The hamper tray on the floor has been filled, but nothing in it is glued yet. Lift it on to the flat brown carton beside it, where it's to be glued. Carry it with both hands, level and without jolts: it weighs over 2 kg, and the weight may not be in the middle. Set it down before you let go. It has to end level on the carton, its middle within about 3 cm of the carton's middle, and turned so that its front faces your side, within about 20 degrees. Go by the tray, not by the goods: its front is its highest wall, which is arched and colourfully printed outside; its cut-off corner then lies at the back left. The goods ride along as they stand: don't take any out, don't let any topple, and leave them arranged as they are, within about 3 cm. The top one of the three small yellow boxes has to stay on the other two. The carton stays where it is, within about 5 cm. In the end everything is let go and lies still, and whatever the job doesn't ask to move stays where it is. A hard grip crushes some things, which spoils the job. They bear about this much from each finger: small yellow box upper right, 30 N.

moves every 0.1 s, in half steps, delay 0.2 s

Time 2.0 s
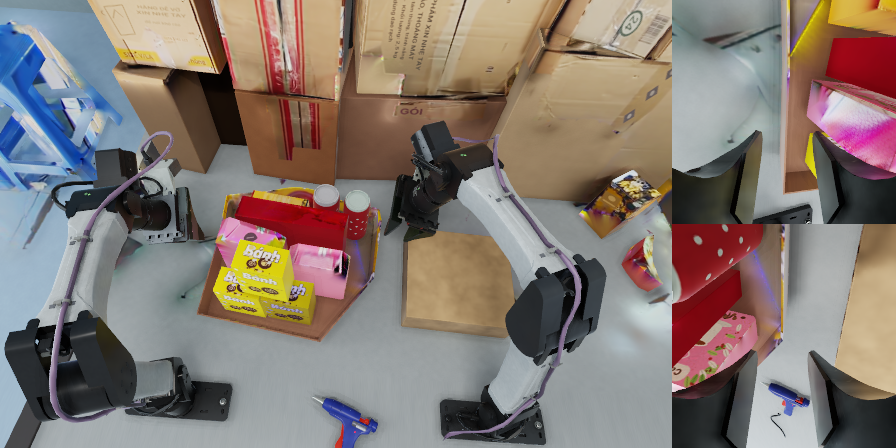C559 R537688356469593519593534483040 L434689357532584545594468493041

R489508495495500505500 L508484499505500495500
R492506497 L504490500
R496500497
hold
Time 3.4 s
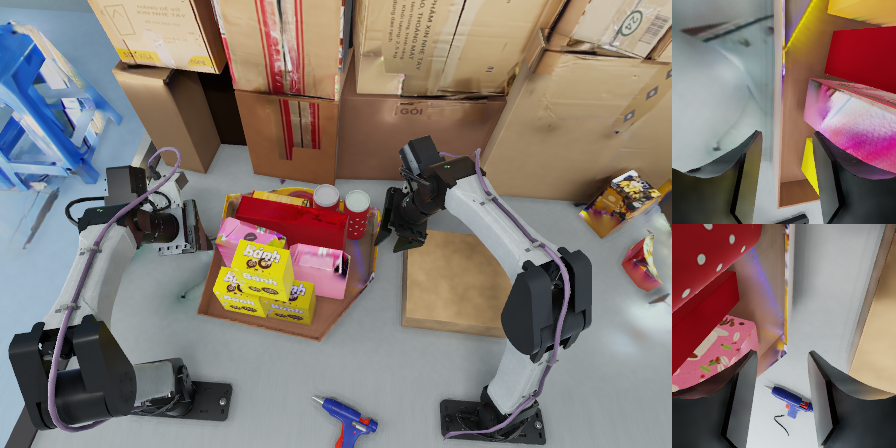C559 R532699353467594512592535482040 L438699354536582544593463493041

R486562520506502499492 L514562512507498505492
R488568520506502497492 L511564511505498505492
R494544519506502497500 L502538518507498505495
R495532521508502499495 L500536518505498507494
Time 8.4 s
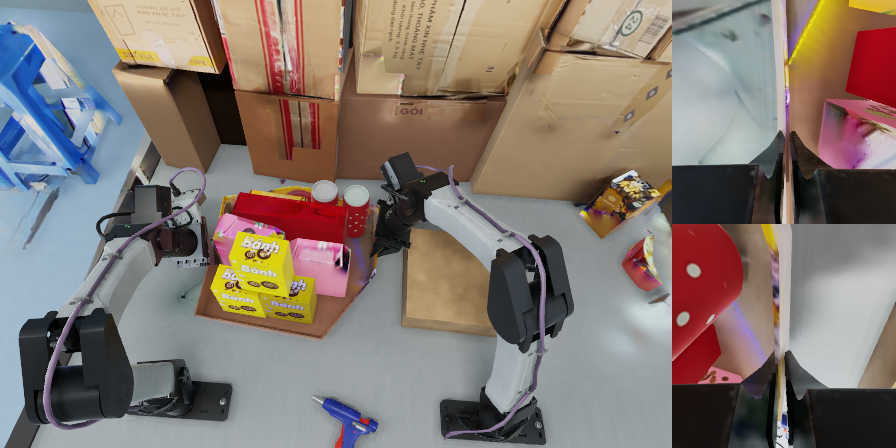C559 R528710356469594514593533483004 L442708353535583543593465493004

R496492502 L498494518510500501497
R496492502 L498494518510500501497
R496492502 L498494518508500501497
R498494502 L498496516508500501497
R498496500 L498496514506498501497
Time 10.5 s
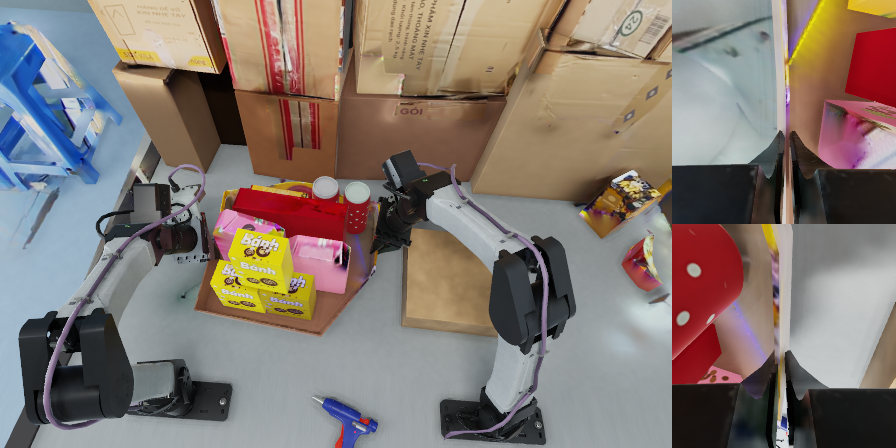C559 R528709357468593516592534482004 L442707356535581547593465491004

R504504453500526500496 L506500535500530500497
R503516443500530496495 L511510541496538500497
R500522437500534496495 L515516538494542501497
R496524438499534494495 L517516540496544502497
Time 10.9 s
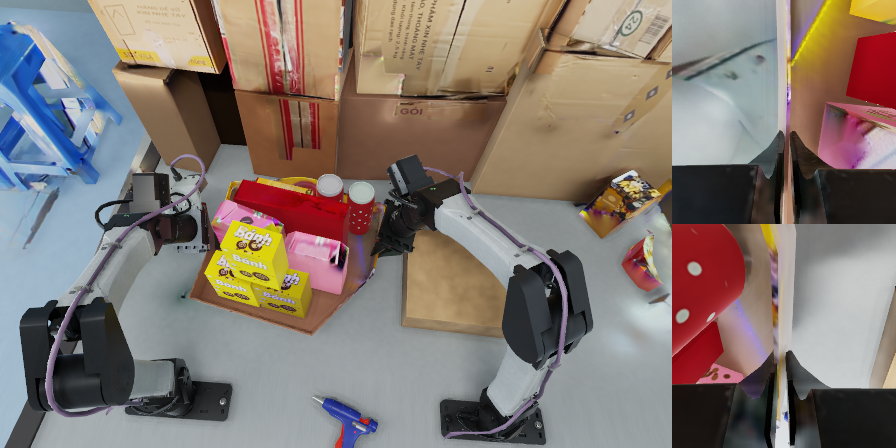C559 R528705351468592522588537470006 L443704362540579546592465481004

R495524440501536492495 L519514542496546502497
R495524442503536492494 L523514541498548502497
R493526442503536490494 L525514541498548502497
R491526441503536490494 L529516537498550500497
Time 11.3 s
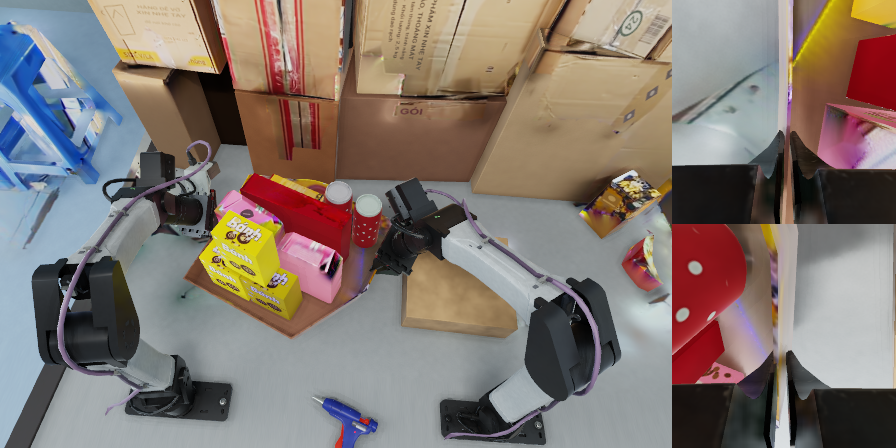C559 R527704342473592528579538452006 L446704370548579538586465464004

R487526441503536490494 L530518535496550500497
R485528443502536488494 L532520532496550500497
R485528445502536488494 L534520530496550500497
R486532449502534486494 L533524524496548500497
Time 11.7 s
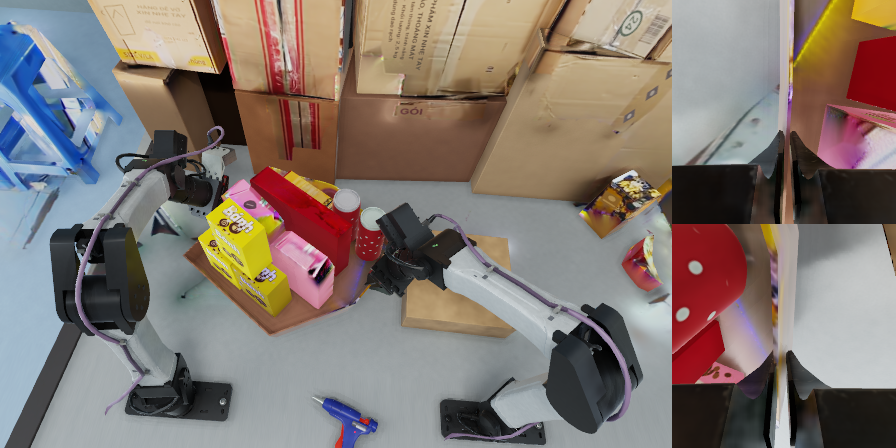C559 R524704333478592533567538437006 L451704379554579528578465447004

R488534449502532484494 L536530516494548499497
R495538456502524484494 L531538504492542499497
R500544464504518481494 L528542495492536499497
R509544475506510481494 L519540488492528497497
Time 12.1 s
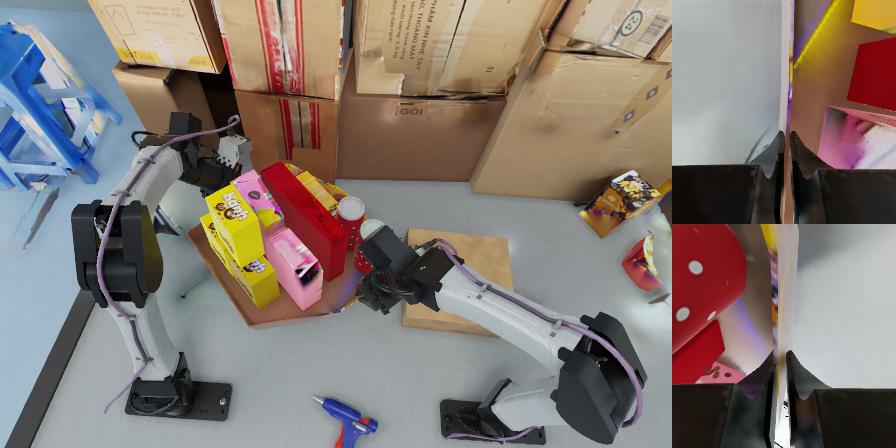C559 R519705327483592534553538424006 L455704385558579520567467434004

R512542484507504479494 L512538484492522497497
R517546492509500477494 L510538485492518497497
R520550496511498476494 L508542485494516497498
R520550498511496476494 L506540485492516499498
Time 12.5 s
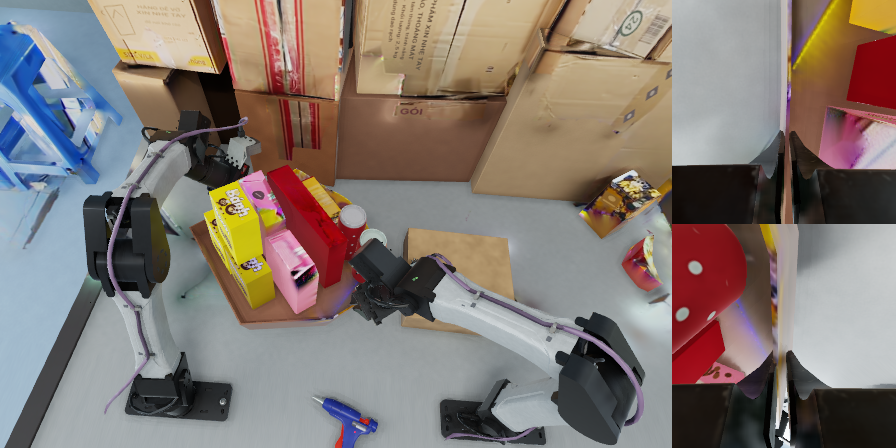C559 R517706324483593532548536420006 L457706386559579516563467430003

R520552498511496476494 L506544485492514499498
R520554498511496474494 L506548485492514497498
R520556498511496474494 L506550485492514497498
R520558498511494474494 L504554483492512499498
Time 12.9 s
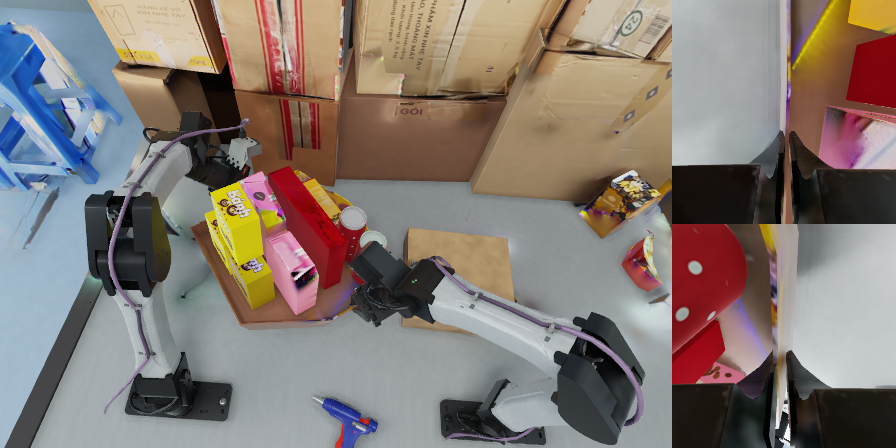C559 R517707324483593532547537420006 L457707386559579515563467429003

R520562500511494474494 L504558483494512499498
R520560500511494474494 L502556484494512499498
R520556498511494474494 L502554482492512499498
R518552500511494474494 L502550482492512499498
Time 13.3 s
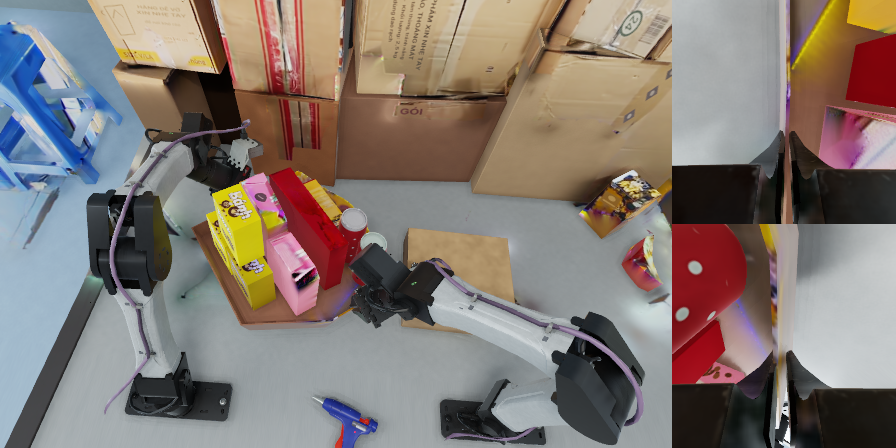C559 R517709324483593533547537420006 L458708386559579515562467429003

R518550500511494474494 L500548482492512499498
R518550498511494474494 L500548482492512499498
R518550498511494474494 L502548482492512499498
R518550498511494474494 L502548482492512499498
R520550498511494474494 L502548482492512499498
R518548498511494474494 L500548482492512499498
R518548498511494474494 L500548482492510499498
R520548498511494474494 L502548482492510499498
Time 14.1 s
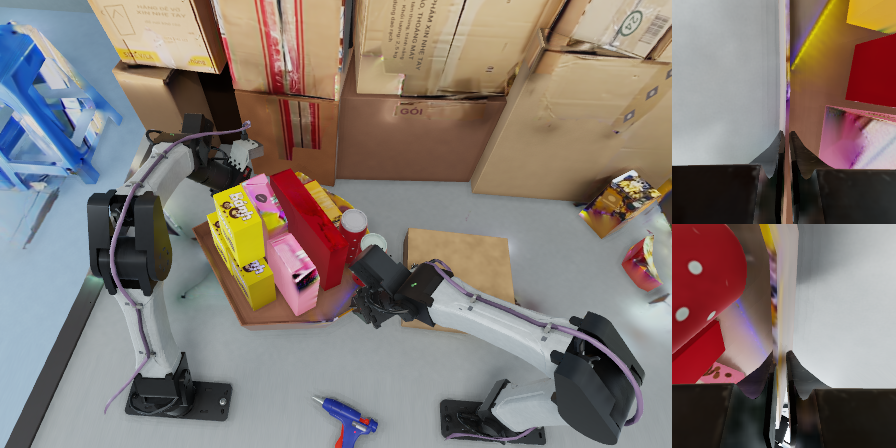C559 R517710324482593533547538420006 L458709386559579515562467429003

R520548498511494474494 L502548482492510499498
R518548498511494474494 L502548482492512499498
R518548498511494474494 L500548482492512499498
R500500500500500500494 L500500500500500500498
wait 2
R496504497
R495508495
R496508497
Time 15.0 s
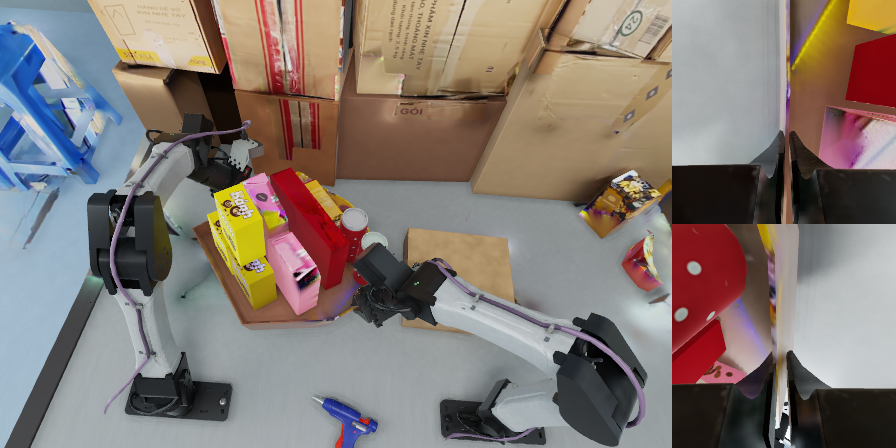C559 R518709324481593533546538420007 L458708386559579515563467429003

R495514495505500493494 L498508498504502498498
R493518493507500491494 L498514496506502497498
R491526491511500489494 L495520495509502495498
R493532491512500486494 L493526491511504493498
R493532491512500486494 L493526489507504493498
R495538493514500486493 L490528487505504493498
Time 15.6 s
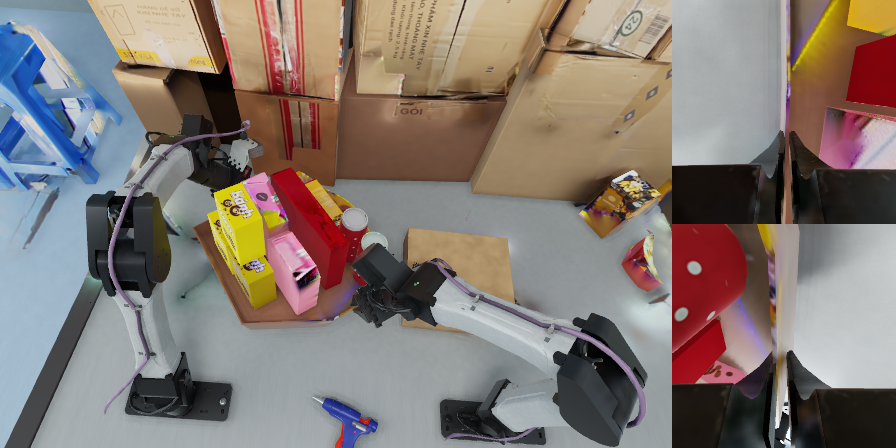C559 R517709324482592534546538420007 L458709387561577519562468429003

R493542491514500486493 L490530487507504493498
R493542493512498486493 L490530487505504495498
R493542493512498486493 L490530487505504495498
R491544493512498486493 L488532487506504497498
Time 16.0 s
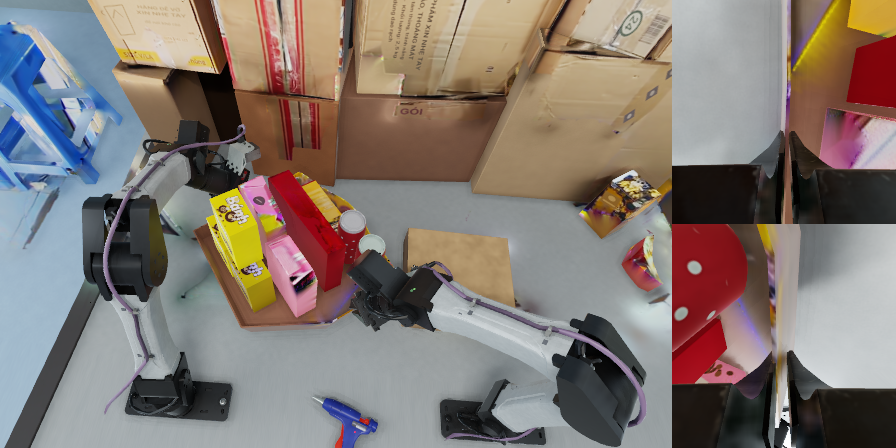C559 R517710323484592537547540421007 L458710386564574521561468428003

R491546493512500486493 L488532487506506497498
R491546493512500486493 L489530489506506499498
R491544495511500489493 L489528489504506500498
R493544495509498489493 L489528489504506501498
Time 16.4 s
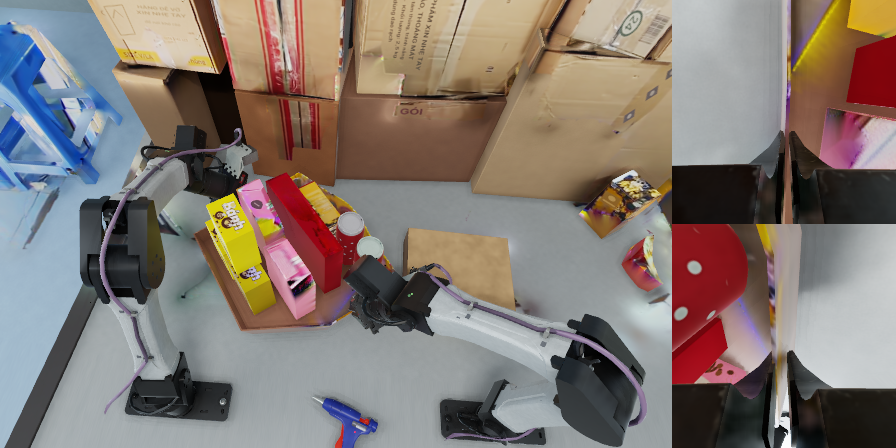C559 R517710323486591539547541422007 L458711386565572523561468427003

R494542497509498489493 L489526489502504502498
R494542497509498489493 L489526489
R494542497507498489493 L489526489
R494542497507498489493 L489526489
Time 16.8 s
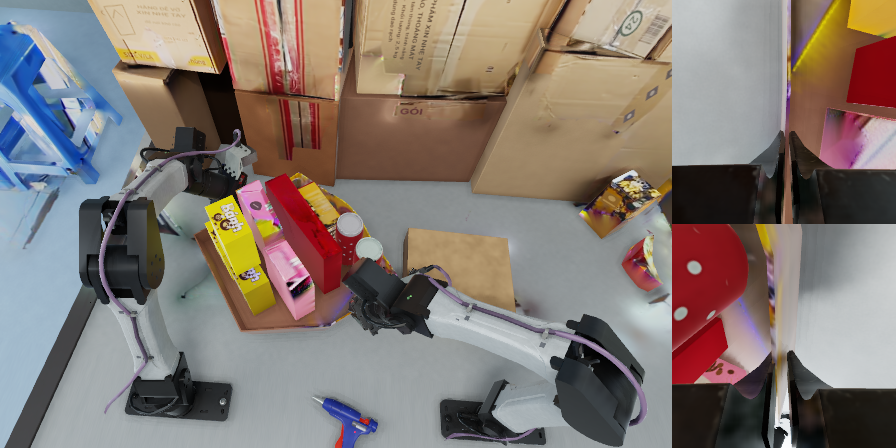C559 R517711323486591540547542422007 L457711385566572523560468427003

R494542497507498489493 L489524489502504502498
R494540497507498489493 L489524489502504504498
R494542497507498489493 L489526489502506504498
R494542497507498489493 L489526489
R494542497507498489493 L489524489
R494542497507498489493 L489524489
R494542497507498489493 L489526489
R500500500500500500493 L500500500500500500498
hold
R498502496
R496504497
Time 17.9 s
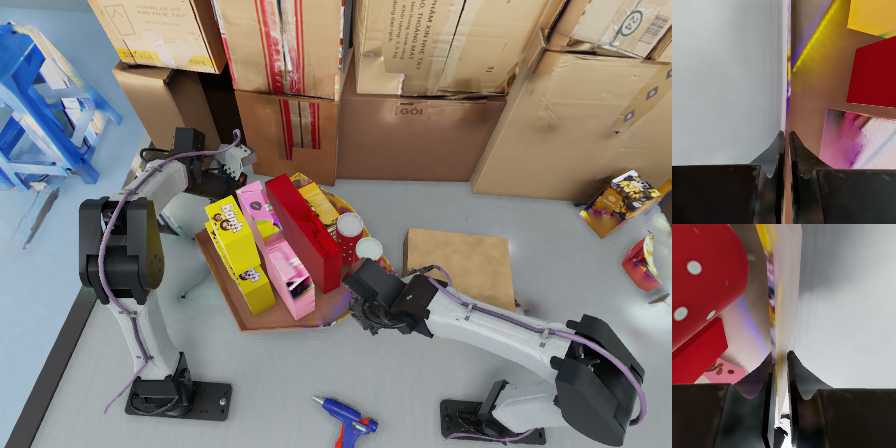C559 R517710323485591539547541422008 L458711385566571524561468427003

R496506497
R495506495
R495508495
R495514495503500494493 L498508498504502500498
R495520493503500492493 L498512498506502499498
R495522493503500490493 L498512498506502499498
R495528493502500488493 L498516496508502499498
R497532494502500486493 L495520495510504499498
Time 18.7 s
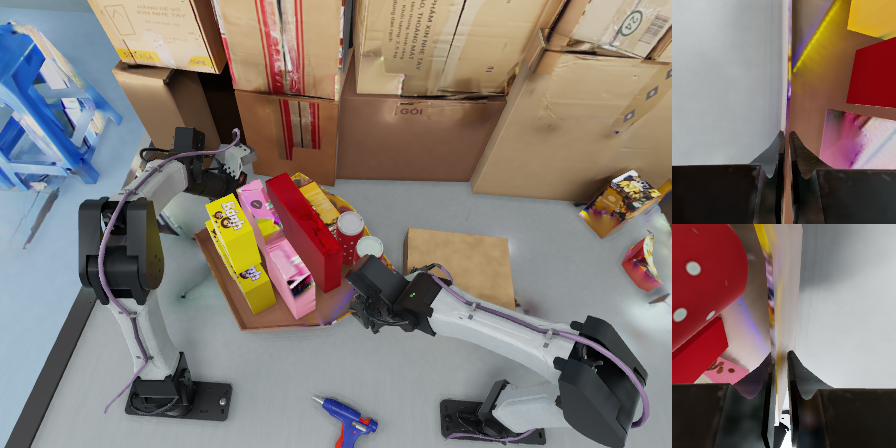C559 R517710323484591539547541422008 L458711386566571524561467428003

R497534494502500486493 L495522495510504499498
R497538494502500484493 L495524495510504499498
R495542495502500484493 L493526493508506501498
R495540495502500484493 L493524493508506503498
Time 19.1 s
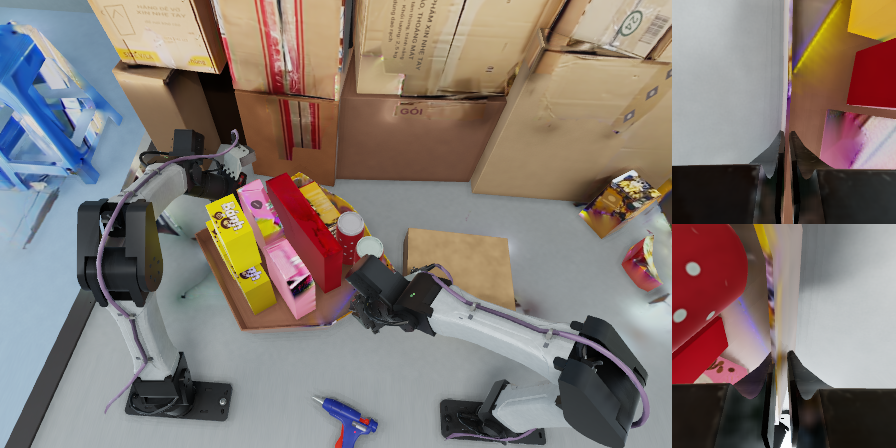C559 R517710323484591538547541422008 L458711386568569527561468428003

R495540495504500483493 L491522493506506503498
R496538497504500483493 L491522491505506505498
R496538497504500483493 L491522491505506505498
R496538497504500483493 L491522491505504505498
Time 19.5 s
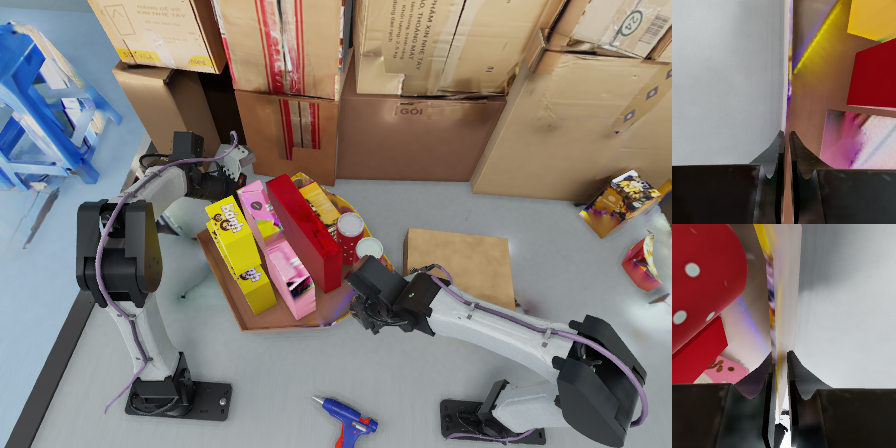C559 R517711323485591538547541422007 L458711386568568527561468427003

R496538497504500483493 L491522491505504505498
R496536497504500483493 L491522491505504505498
R496536497504500485493 L491522491505504505498
R496536497504500485493 L491522491505504505498
R496536497504500485493 L491522491505504505498
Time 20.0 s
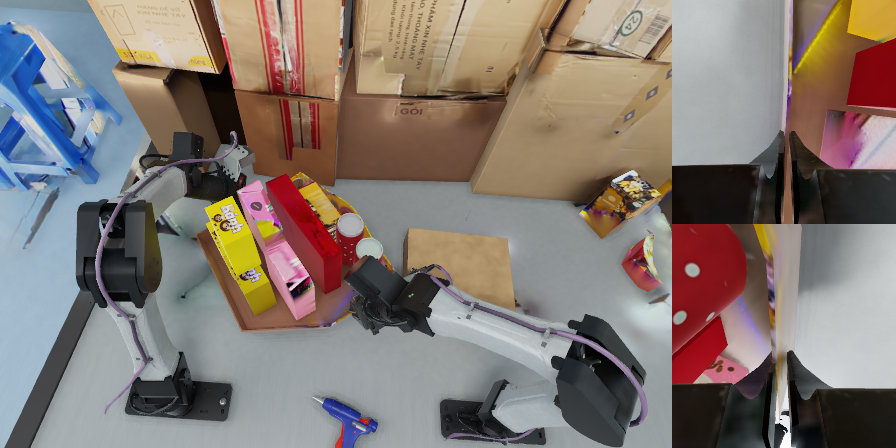C559 R517711322485591538547540422007 L458712386568567528561468427003

R496536497504500485493 L491520491505506505498
R496536497504500485493 L491520491503506506498
R496536497504500485493 L491520491503506506498
R496542497504500485493 L491524491503506506498
R496548497504500485493 L491528491503506506498
R496548497504500485493 L491528491505506505498
R496554497504500485493 L491530491503506506498
R496560497504500485493 L491534491503506506498
R496560497504500485493 L491534491503504506498
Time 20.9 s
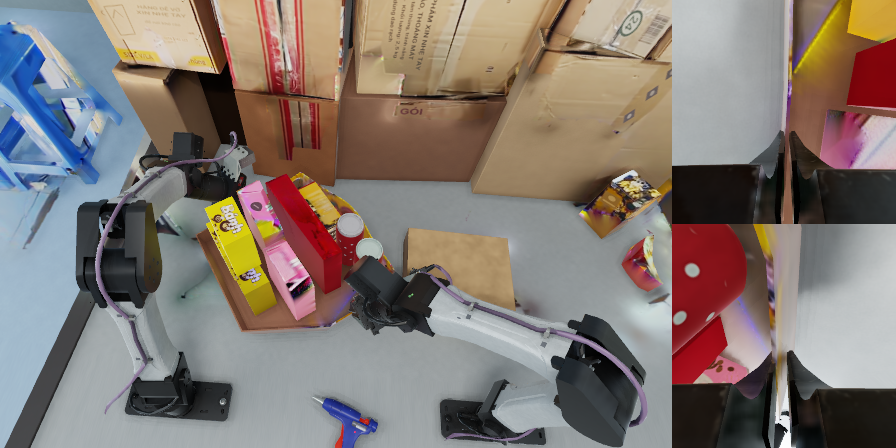C559 R517711322485591538548540422007 L458712386569567528561468427003

R498562496504500485493 L491536491503504506498
R498562496504500485494 L491538489503504506498
R498558496504500485494 L491536489501504506498
R498558496504500485494 L490536487501504506498
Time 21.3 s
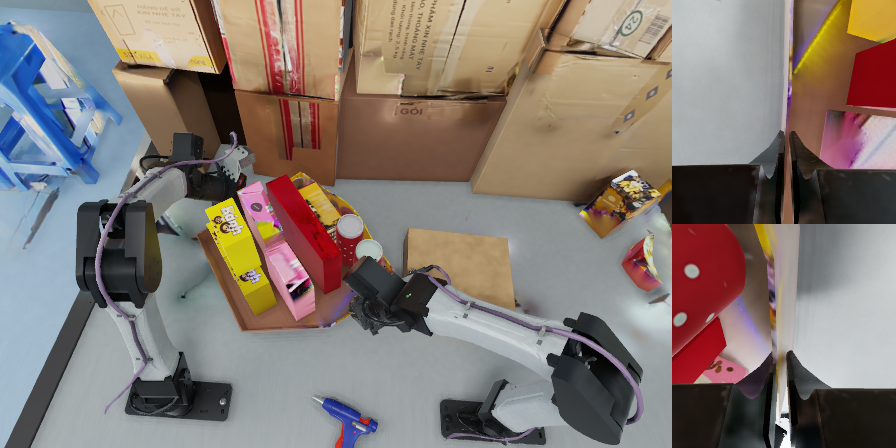C559 R517712323485592538547540422006 L458712386569567529561469427003

R498556496506500485494 L490536487499504506498
R500554496506500485494 L490538487499504506498
R500554496506500485494 L490538485499504506498
R500554496506500485494 L490538485499504506498
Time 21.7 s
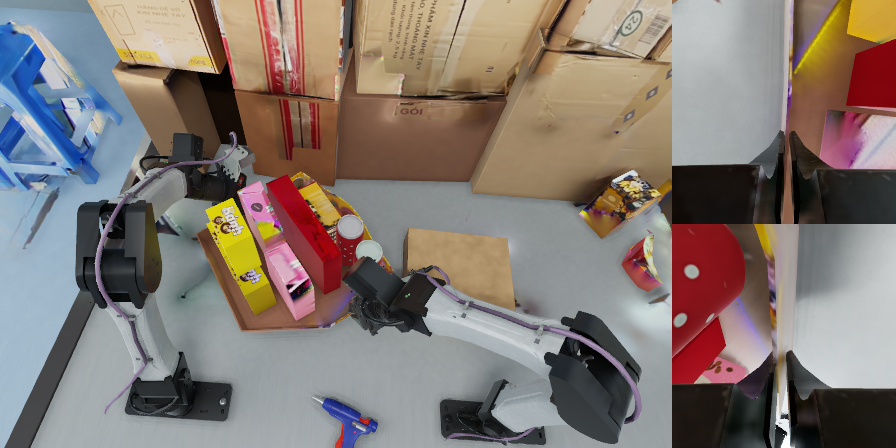C559 R516713323485592537547540421006 L458712387569566529560469426003

R500554496506500485494 L490536485499504506498
R500554496506500485494 L490536485499504506498
R500552496506500485494 L490538485499504506498
R500552496506500485494 L490536485499504506498
R500554496506500485494 L490536485499504506498
R500554496506500485494 L490538485499504506498
R500552496506500485494 L490538485499504506498
R500500500500500500494 L500500500500500500498
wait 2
R496504497
R493508495
R493508495
R495510495502500498518 L498506500502502502521
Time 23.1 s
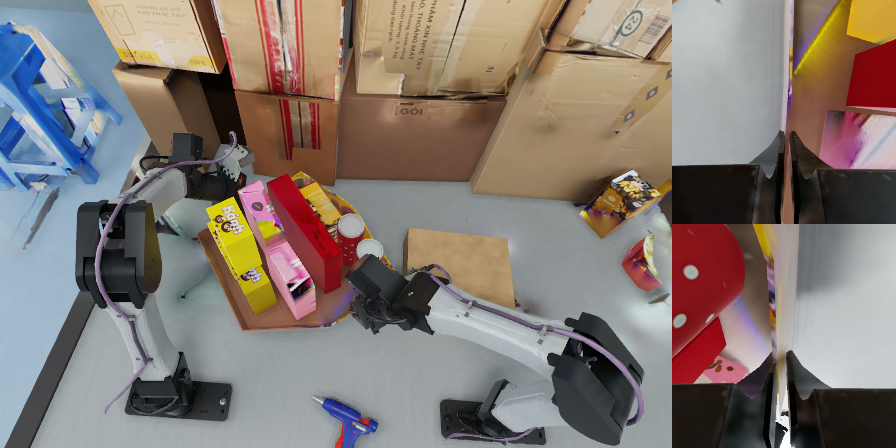C559 R517712323484592537547540421006 L459712387569566529561469427003

R495514493502500498518 L496508502502502502521
R501516492503500494519 L496510497500504502522
R515552490500500480506 L503530475489510505506
R526568481496500470505 L501528474487512508505
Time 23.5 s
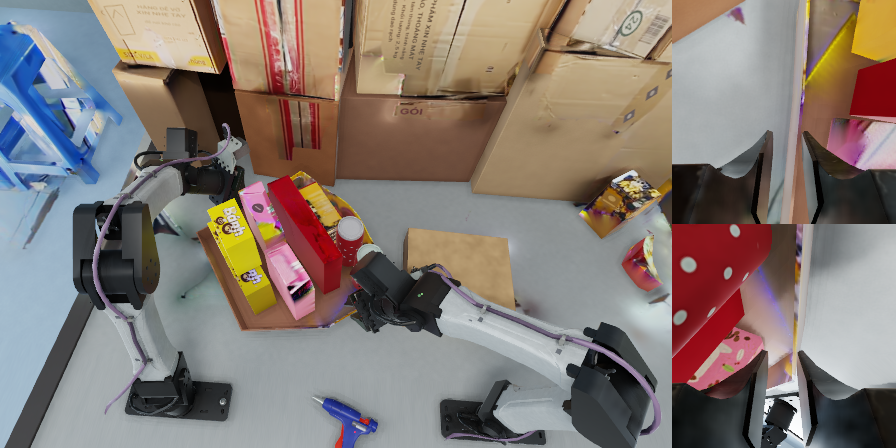C559 R514703323473588539541547422025 L457707392569562537564472428026

R531562474496498468500 L500526470483514508500
R538538467496498466500 L509528444470518506500
R543524460494496465500 L517530427460522505500
R554512463495490460500 L507528412450518504500
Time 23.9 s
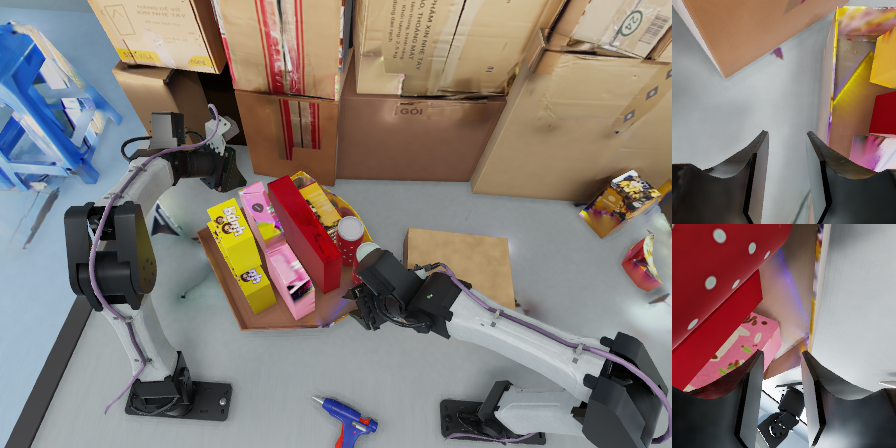C559 R514698322471587540538549422030 L452696403566556549568484428030

R565512470495486456500 L498530402444512505500
R585524485498472450500 L475546380434502506500
R599534502501460445500 L459556362428494507500
R614554528507444439500 L439568330421482516500
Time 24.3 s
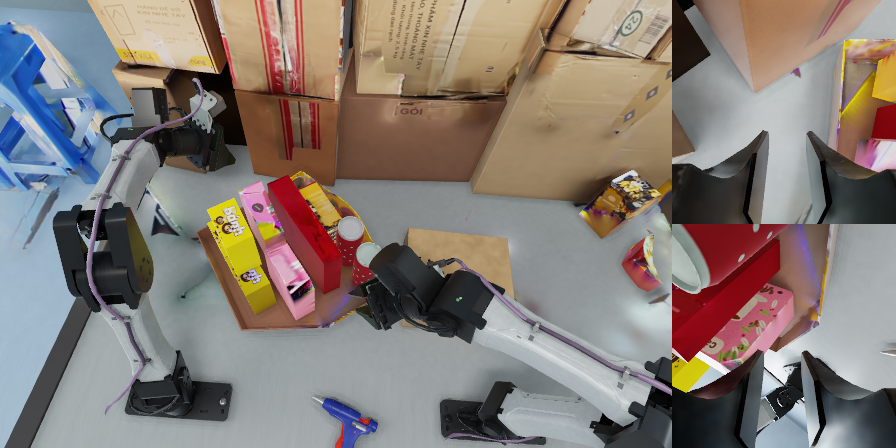C559 R518683319467584543539554425030 L445683406563556553571486431030

R616564544508428435500 L428572309416472522500
R604576572510414434500 L435588270409464531500
R590582590510402436500 L447610236399458535500
R558590610509394442500 L476626211397452529500
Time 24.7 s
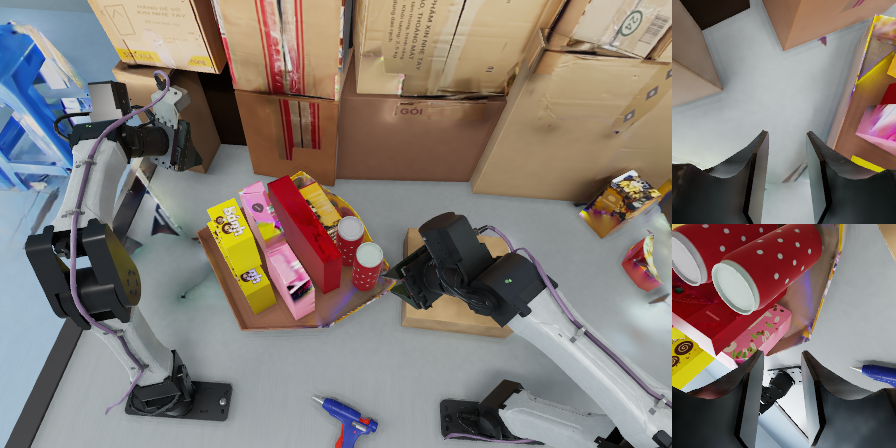C559 R536677329469582549557557441030 L427676395543566561586488451030

R533594621508390451500 L495624202402446522500
R498594627509390463500 L530618206406442510500
R474594628510394470500 L555610215411440499500
R448602617509400477500 L585612240415444484500
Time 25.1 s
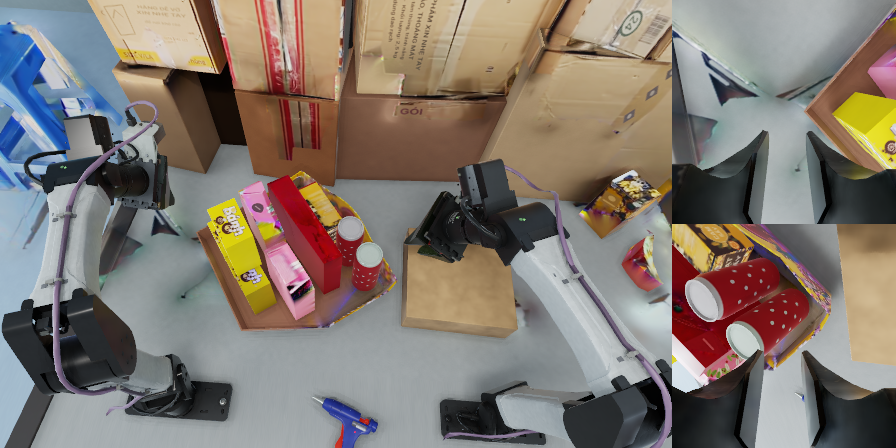C559 R544676349463581545583551477030 L420678365514580558599493487030

R434616605505408479500 L607620257416450472500
R427628580500416482500 L614622282417454464500
R423638560494424481500 L612620299418458460500
R426644535488434481500 L599616325423466463500
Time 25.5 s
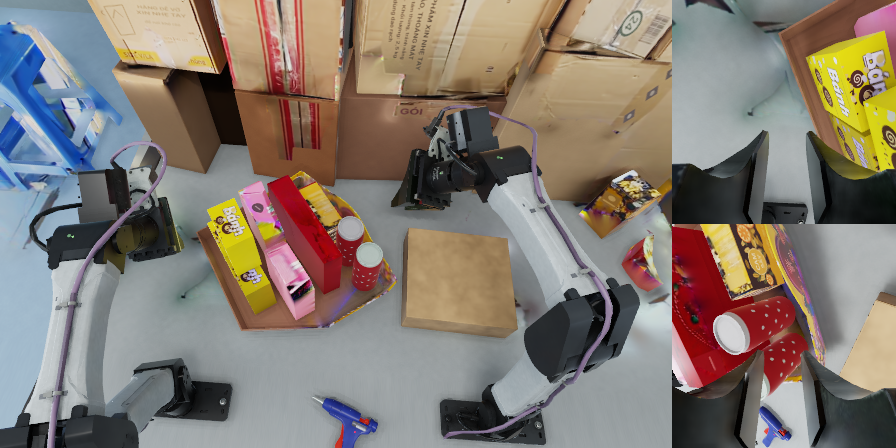C559 R536673370446574540584550520030 L433680343509581557596477517030

R428648519485440480500 L585612340428470469500
R444652501481452478500 L559610362431480480500
R457654495477462477500 L537610377433488492500
R472652489475474477500 L511608394434496506500
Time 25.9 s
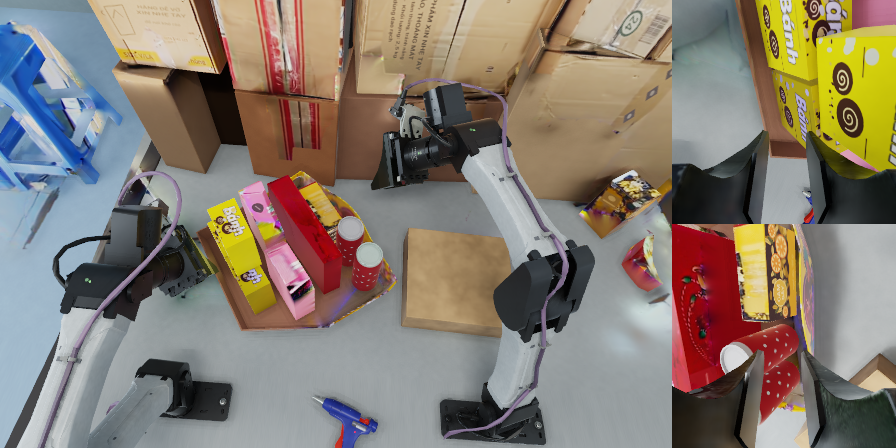C559 R526674378436571531575548545030 L448682332522580556582453534030

R481650490473482477500 L498606403437506514500
R484650488473486475500 L488602407442512519500
R484650488473488475500 L486602407442516521500
R487650490473488475500 L486604407442518523500
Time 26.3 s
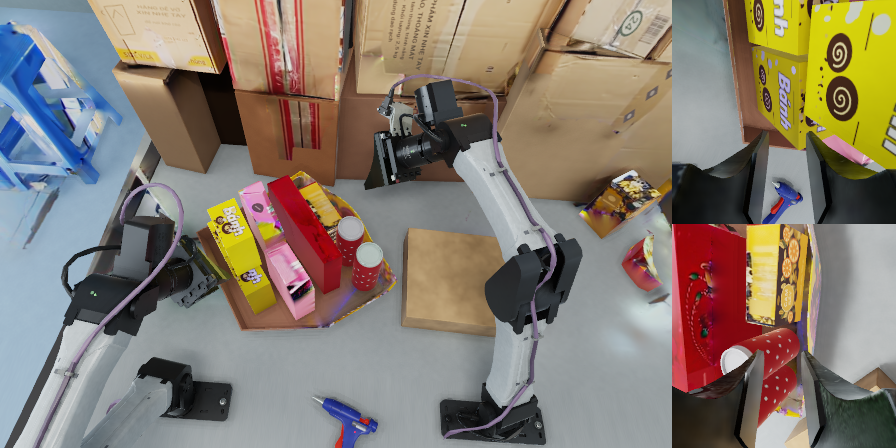C559 R524674378434570528572547550030 L451682330524579556574448542030

R487650490473488475500 L486604407442520523500
R491646491473492475500 L485592409448518522500
R501630496475496477500 L480572418454514520500
R510600501480500482500 L481550428462510517500
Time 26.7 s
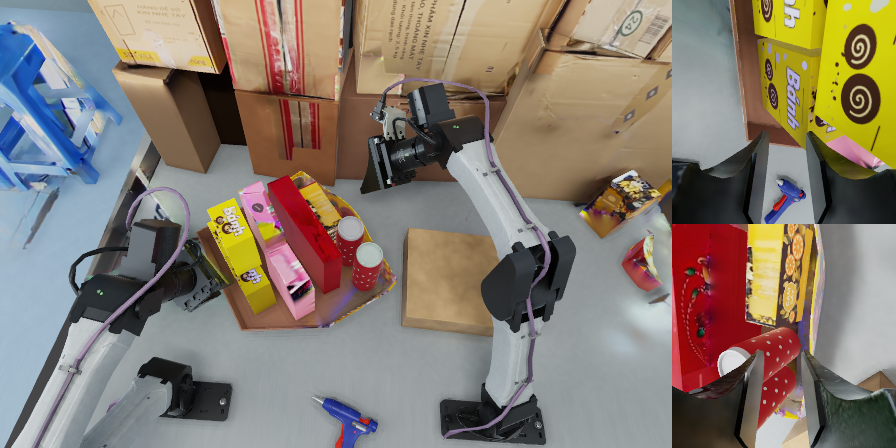C559 R521680376435573523571547553030 L452689328524584549577453544030

R511564505487502490500 L482534438469508512500
R506536503493502495500 L485526447475504509500
R502514502 L486520455479502507500
R498504502 L490514465482500504500
